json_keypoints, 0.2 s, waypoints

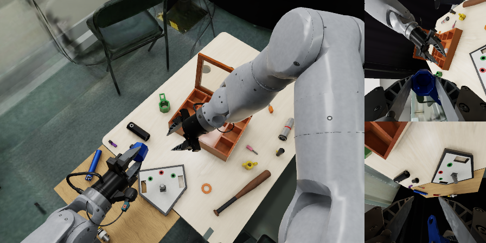R 399 -148 146, 19 67 -72, -98 21 -7, 51. L 377 -34 231, 48 -85 -22, -31 7 -95, 42. Camera 91 -19 902, 41 -23 -88, -48 -88 0
{"right": {"points": [375.8, -228.4, 232.5, 433.7, -156.0, 148.4, 364.2, -141.0, 143.7]}, "left": {"points": [319.6, 67.6, 257.4, 367.5, -32.3, 202.0, 386.6, -36.6, 260.8]}}

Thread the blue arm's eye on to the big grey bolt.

{"right": {"points": [358.7, -222.4, 211.9, 417.9, -152.0, 127.1, 349.1, -134.0, 123.9]}, "left": {"points": [314.9, 60.9, 256.7, 370.8, -38.3, 217.5, 377.9, -39.7, 236.1]}}
